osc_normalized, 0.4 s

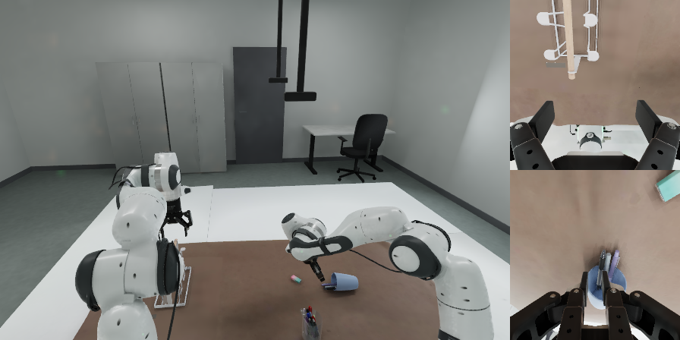R 514 -190 87, -8 -47 -88, 99 4 -11, 20. L 513 436 337, -15 -3 -99, 5 -100 3, 88. Camera -411 180 976, 93 -7 -36, -7 -100 0

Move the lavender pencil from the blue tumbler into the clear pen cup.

[0.051, -0.021, -0.165, -0.134, -0.075, -0.038, 0.56, 0.000, 0.000, 0.000, 0.000, 0.000, 0.000, -0.99]
